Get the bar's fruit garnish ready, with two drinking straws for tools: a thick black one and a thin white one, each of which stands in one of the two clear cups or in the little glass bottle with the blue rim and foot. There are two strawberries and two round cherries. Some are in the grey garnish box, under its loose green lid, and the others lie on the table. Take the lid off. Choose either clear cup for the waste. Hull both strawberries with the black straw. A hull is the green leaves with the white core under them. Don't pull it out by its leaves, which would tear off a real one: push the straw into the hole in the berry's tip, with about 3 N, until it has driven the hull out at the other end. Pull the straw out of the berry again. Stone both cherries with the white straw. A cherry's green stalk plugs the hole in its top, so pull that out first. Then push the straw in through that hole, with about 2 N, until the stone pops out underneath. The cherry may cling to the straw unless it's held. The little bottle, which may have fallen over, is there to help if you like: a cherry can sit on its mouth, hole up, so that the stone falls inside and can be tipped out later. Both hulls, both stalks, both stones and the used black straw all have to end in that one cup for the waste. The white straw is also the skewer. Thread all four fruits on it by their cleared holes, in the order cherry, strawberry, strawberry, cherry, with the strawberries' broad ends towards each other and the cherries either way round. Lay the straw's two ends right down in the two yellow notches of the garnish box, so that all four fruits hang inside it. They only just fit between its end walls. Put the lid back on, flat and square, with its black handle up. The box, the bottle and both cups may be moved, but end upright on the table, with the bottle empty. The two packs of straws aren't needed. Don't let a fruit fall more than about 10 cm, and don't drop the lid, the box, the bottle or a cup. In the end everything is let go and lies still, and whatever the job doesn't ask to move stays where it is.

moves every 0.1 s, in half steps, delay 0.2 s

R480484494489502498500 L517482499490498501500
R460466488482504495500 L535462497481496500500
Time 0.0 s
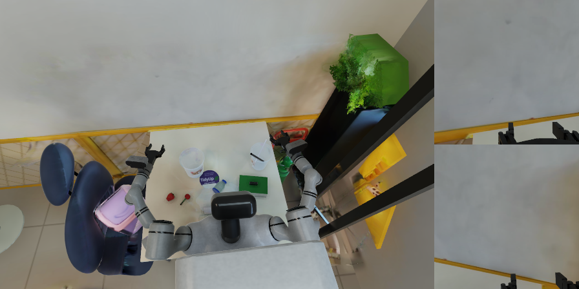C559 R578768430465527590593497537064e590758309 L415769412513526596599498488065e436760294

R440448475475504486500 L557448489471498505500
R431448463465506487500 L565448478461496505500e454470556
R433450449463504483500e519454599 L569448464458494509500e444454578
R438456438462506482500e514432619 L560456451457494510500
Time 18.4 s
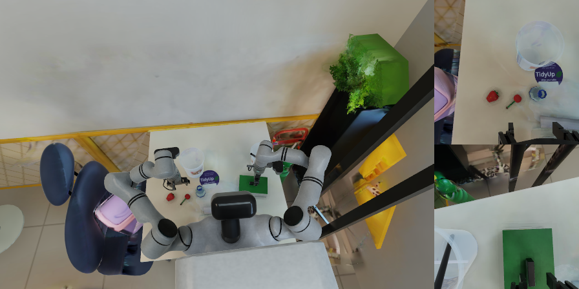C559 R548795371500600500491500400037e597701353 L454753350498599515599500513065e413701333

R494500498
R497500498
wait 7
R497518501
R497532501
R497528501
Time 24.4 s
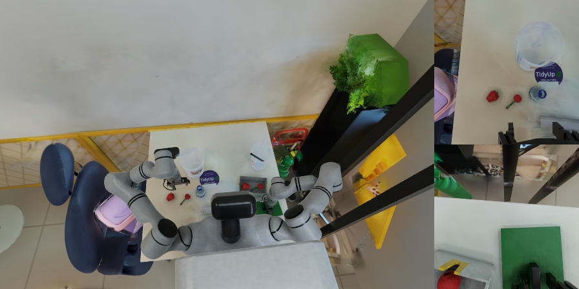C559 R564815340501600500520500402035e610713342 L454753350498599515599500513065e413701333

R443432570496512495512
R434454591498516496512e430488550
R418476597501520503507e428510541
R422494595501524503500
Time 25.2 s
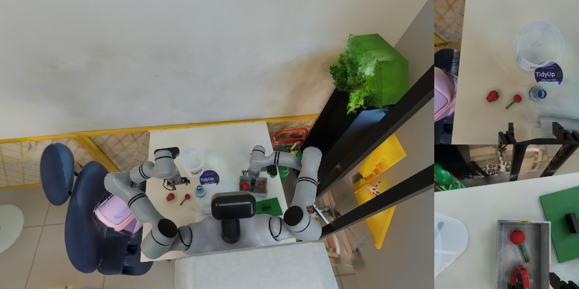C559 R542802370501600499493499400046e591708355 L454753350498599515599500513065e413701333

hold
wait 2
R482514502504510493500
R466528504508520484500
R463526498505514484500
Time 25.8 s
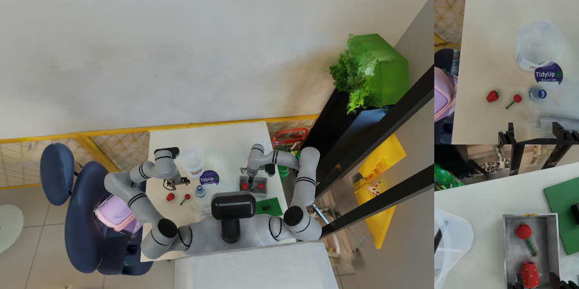C559 R540803372502600501487501401046e586710356 L454753350498599515599500513065e413701333

R472520499505508489500
R488520500504504493500
R496522499
R500522500
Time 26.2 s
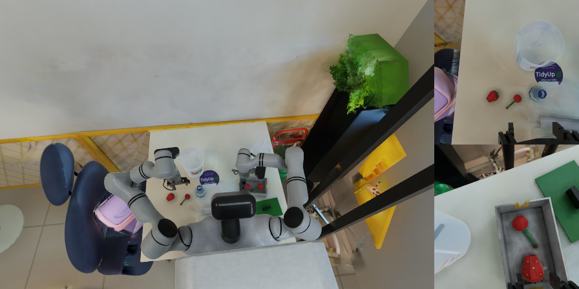C559 R535808372511599504479507402046e576713358 L454753350498599515599500513065e413701333

R501522498
R500524500
R500522500
R501514498
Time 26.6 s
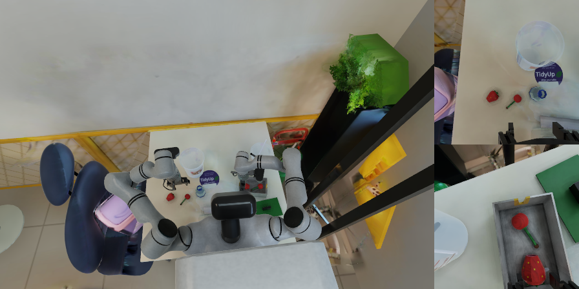C559 R535812372511599505479507402046e575715357 L454753350498599515599500513065e413701333

R501512498
R502514501
R500516500
R500516500
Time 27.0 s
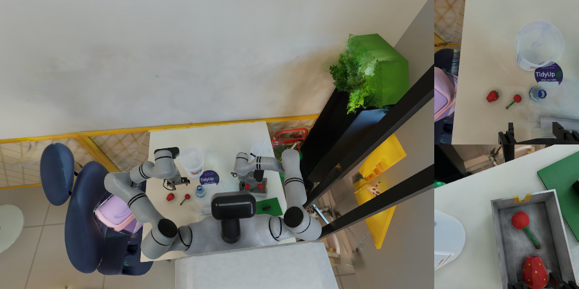C559 R535815372511599505479507402046e574717357 L454753350498599515599500513065e413701333

R501514498
R501508498
hold
R502502501500500500460
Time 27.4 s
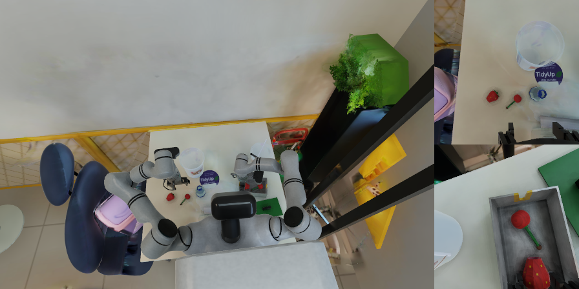C559 R535817372511599505479507402046e574718356 L454753350498599515599500513065e413701333

R502502501498500499460
R502500501498500499461
R502500501500500500461
R502500501500500500461
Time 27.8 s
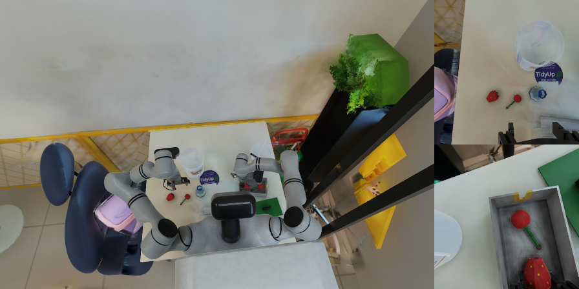C559 R534817372511599504479506402040e574718356 L454753350498599515599500513065e413701333

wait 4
R502482501 L497510498497518501495
R500464500 L492518497495536504495
R497436498 L489530495494554506500e476508478
R497420498 L486538496491570506500e469506470
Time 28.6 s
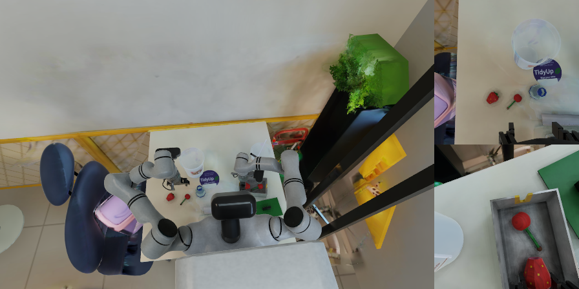C559 R535814372511599504478506403040e574716357 L454754349498599513600502499061e412702331

R472428491497490498490 L481540497491570506500
R446442477489482495490 L481542497491570506500
R410482466489478498490 L483544496492572505500e479510474
R391518462491478499490 L485542497491572503500e477498473
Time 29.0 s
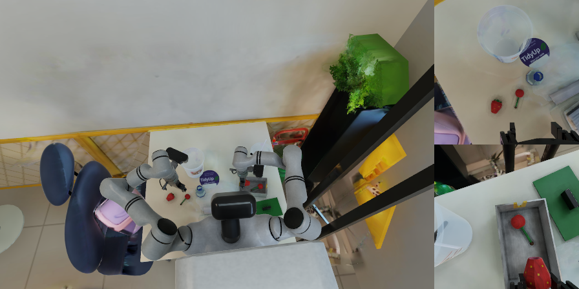C559 R530800370513599500485502401040e569710358 L450763349499600508583505444061e408705327

R391550462493470503490 L477540502492570505500
R398568470498464506490 L481540504493570503500
R440570482501472503490 L483542504492572502500
R476564489501482503490 L483542504492572502500e492502487
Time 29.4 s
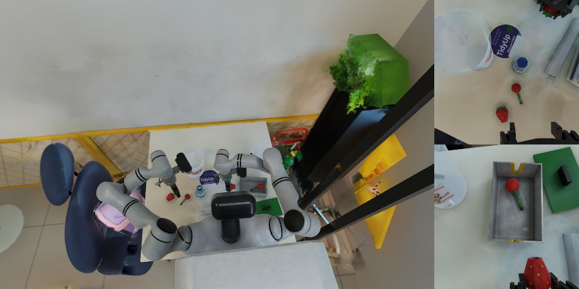C559 R509808365511599500505499400040e552713356 L446771349499600503538503408061e405708323

R495546497502492501490 L482542505493572500500e492500490
R498532496 L480540509494572501500
R498516496 L482540510494570501500
R499506497 L486540510493572500500
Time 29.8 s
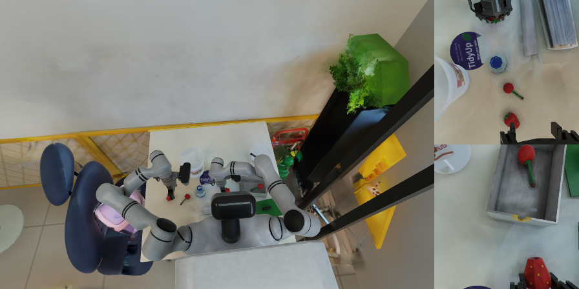C559 R506818364510600501513500401040e547719352 L442780350498600498481498402061e404710322

R500502500500500500519 L485540512491572499500
R500500500500500500519 L485540512491572499500
R500500500500500500516 L487538513494572498500
L489536514492574497500
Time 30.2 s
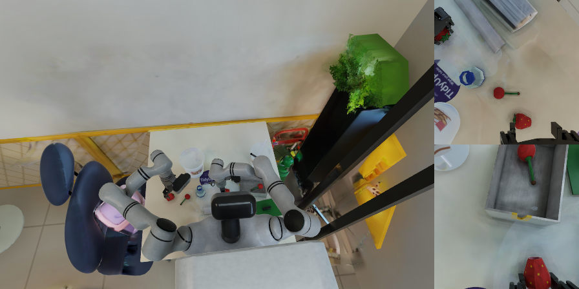C559 R506819364510600501513500401054e546720352 L439788352496600493430492429061e405712322

L489536514491574499500
L490536515492572497500
L491534513491572496500
L490532512491572496500
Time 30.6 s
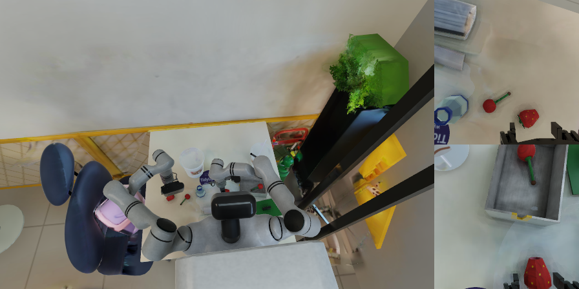C559 R506819364510600501513500401057e546720352 L436796355493599490403491480061e407714324

Re496488502 L494532513491574496500
Re496486502 L493532510489574498500
L497528508489572495500
L497526508489572495500
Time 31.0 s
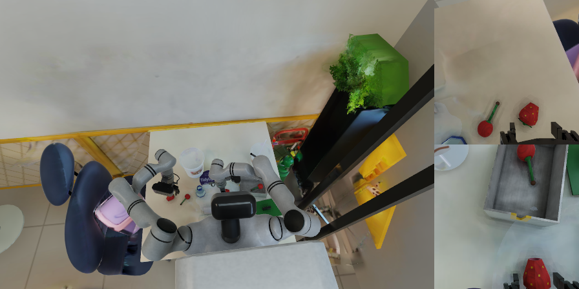C559 R506819363510600501513499401057e546719352 L434803357489599487407494537061e410716327

L498528503492550497500
L498532499496526499500
L498520499498512499500
L501506498
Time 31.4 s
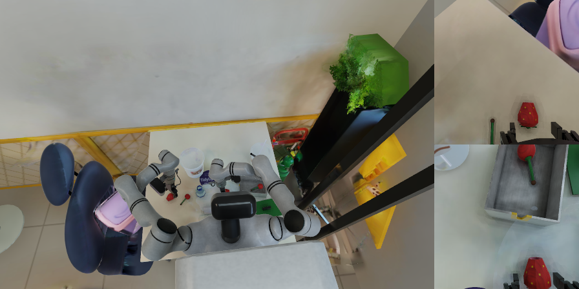C559 R506819363510600501513500401057e546718352 L433809358486598486428499570061e413717329

hold
hold
R498482499
R497462498
R498430503501496503500
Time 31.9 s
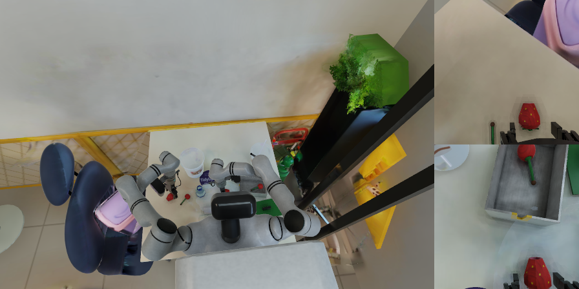C559 R506817364510599501512500401057e547716353 L433809358486598486429500571061e413718329

R507410512502494508500
R533404538503494509469
R555408555503496509469
R568416564503498509480
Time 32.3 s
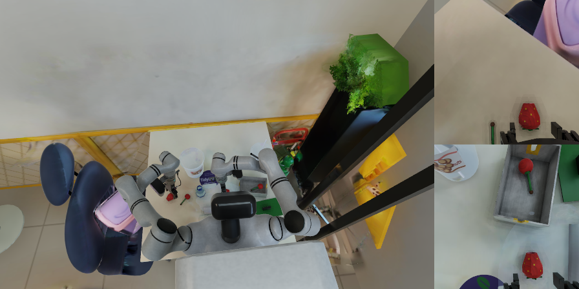C559 R508801367505600502516501401046e555708357 L433809358486598486429500571061e413718329

R571420563502496508495
R575424565503498507500
R573428567503498507500
R576432566502498508500
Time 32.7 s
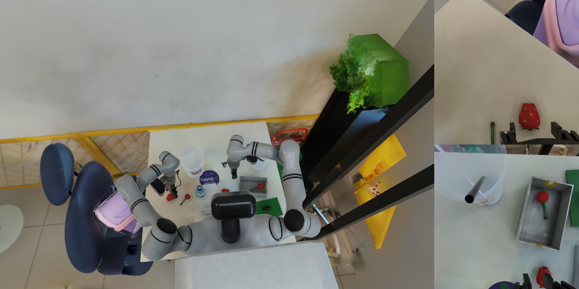C559 R522784380499600504518504402026e571698359 L433809358486598486429500571061e413718329

R579434573502500508500
R581446577503500509500
R579456577504500512500e543498490
R553496551502500511500e528518494
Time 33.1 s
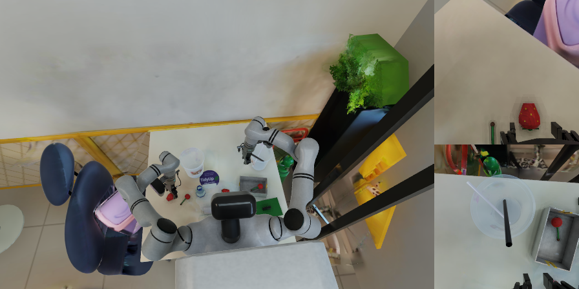C559 R537771395492600506522508403026e583693357 L433809358486598486429500571061e413718329

R524534525500500507500
R503530507
R500512500
hold
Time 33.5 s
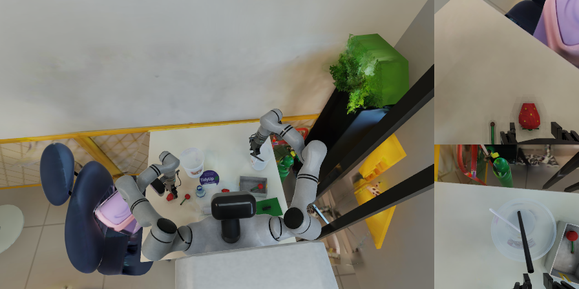C559 R544772403486599507522510403026e588695356 L433809358486598486429500571061e413718329

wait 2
R503514502 L497516498
R510526507 L494534498
R515532507 L494540494
R513528506 L499532494
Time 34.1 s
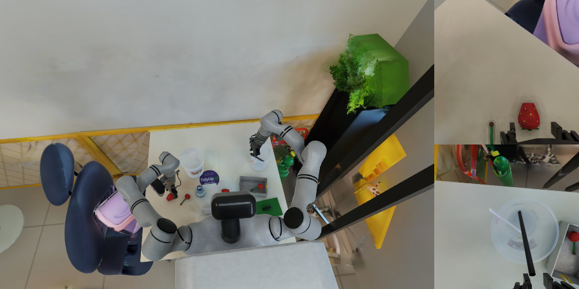C559 R545775404486599507523510403026e588697356 L432813358486598487429500570061e413719328

R509522504 L498526496
R503520502 L498520496
R500518500 L498514496
R497516498 L498512496
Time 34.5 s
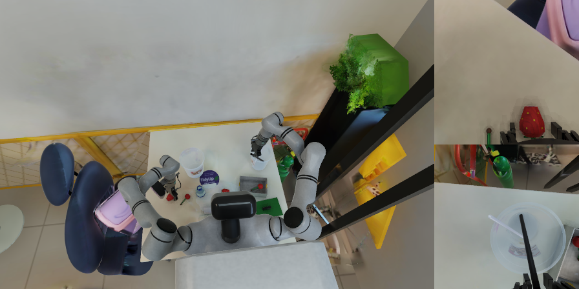C559 R547779405486599507522510403026e589699356 L432818358486598487429500570061e414722328

R498516499 L497510498
R498516499 L499506497
R498516499
R500510500
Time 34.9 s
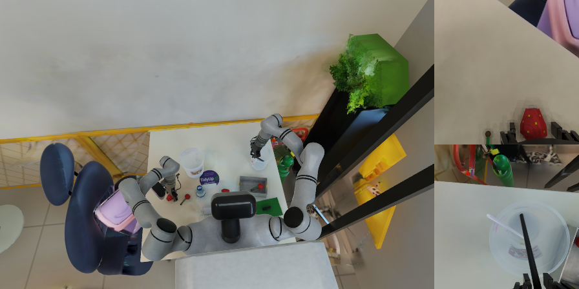C559 R546782405486599507523510403026e588701356 L431820357486598487429500570061e414723327

R500506500
R502502501
R501502498500500500474 L500502500499502502460
R501502498500500500474 L500500500499502502460
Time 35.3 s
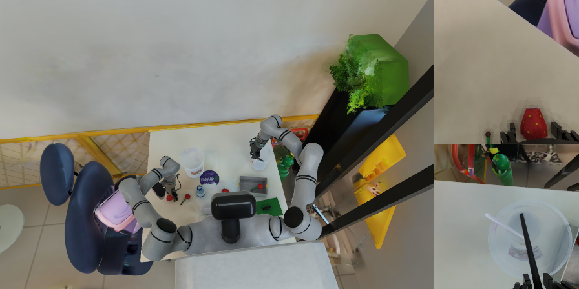C559 R546783405486599507522510403026e588702357 L431820357486598486429500570061e414723327

R501500498500500500486 L500498500500502500460
R501500498500498500490 L498500499500500500461
R499500497500498500490 L498500499500500500461
R498500499500500500490 L499500502500500500461
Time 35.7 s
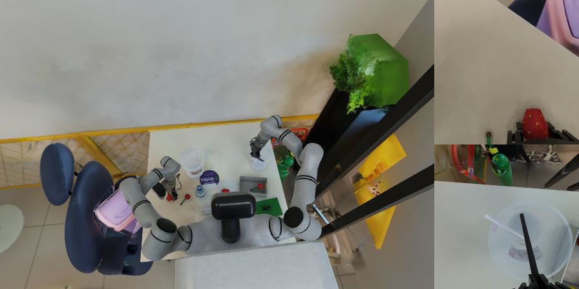C559 R546784405486599507522510403010e588702356 L432820357486598486430500571040e414723328

hold
hold
hold
hold
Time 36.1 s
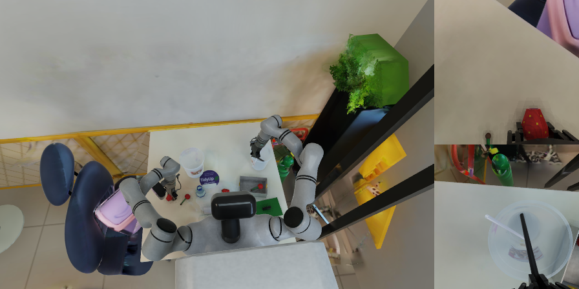C559 R546784405486599507522510403010e588701357 L431820357486598486430500571040e414722328

R495480497 L502480501
R493462496 L500462500
R488436497 L500448500501482496490
R487420494 L501446498501464491490
R483412496 L504448501503452488490
R486414496 L507450500502444487490
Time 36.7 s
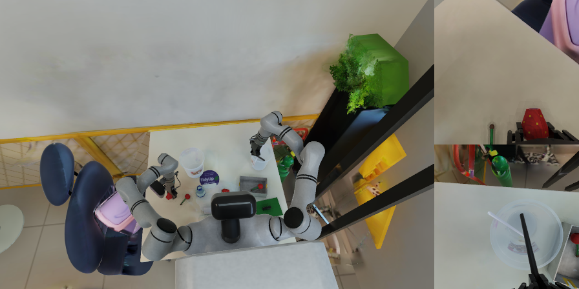C559 R544772404486599507521509403010e587696357 L433811357491599485421502561040e411719327

R488412497502508501490 L511448502497442486490
R489410495502516501490 L513446506497440486490
R488408492501542503490 L517446511497440486490
R489408488502566504490 L517446514494442487490
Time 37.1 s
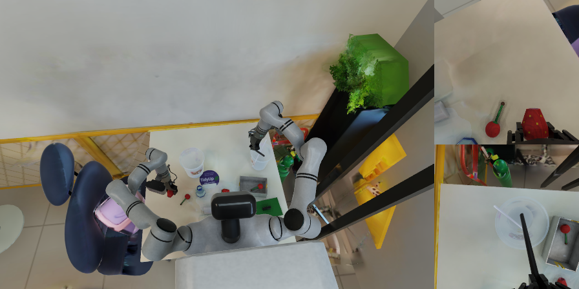C559 R541755402486599508517510402010e584686356 L436800358509599485403512522040e407715324

R485422486501570506490 L520444518492442487490
R482436484499570509490e497476493 L522444521492442487490
R480456487498570513490e501490496 L525448528492444487490
R479474491497568515490 L524450530490444489490
